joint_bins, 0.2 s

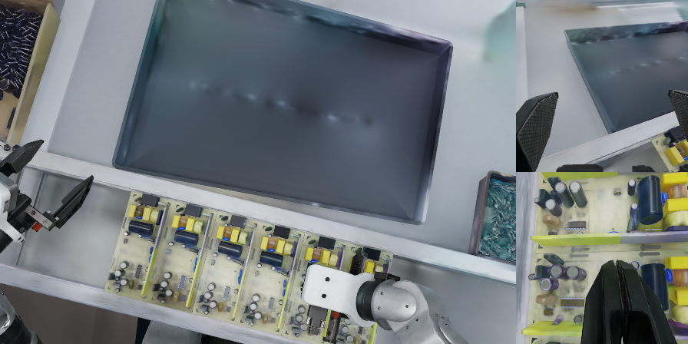R joints -18 -71 29 -45 32 39 44, 146 -74 74, -3 65 -76, 100 -1 -5, 0. L joints 5 26 59 -32 -16 50 -71, 229 279 166, 89 -37 -28, -36 -93 7, 82. Camera 152 -1 851, 18 4 -98, 23 -97 0

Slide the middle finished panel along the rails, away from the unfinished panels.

124 135 136 127 124 134 124 0 128 128 128 128 128 128 128 255
